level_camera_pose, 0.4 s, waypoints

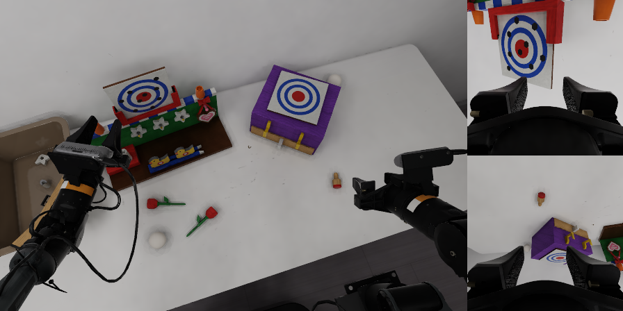R 275 563 181, -12 78 61, -99 -2 -16, 60. L -260 530 289, 16 4 99, -99 2 16, 45. Camera 767, 0 92 39, 100 0 0
R569641295488578561401498484060 L435632322516504599401502516045

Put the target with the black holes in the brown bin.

R573642292494580559401500490059 L436632327519501598402500519044
